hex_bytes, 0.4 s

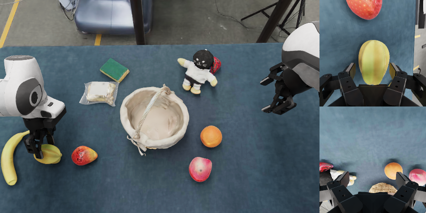R 310 654 325, -34 94 4, -13 0 -99, 85. L -407 803 204, -6 83 -55, -12 -55 -82, 64. Camera 857, -1 91 41, 100 1 0

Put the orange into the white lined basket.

8008008008008008000008048057FC8008008003E4
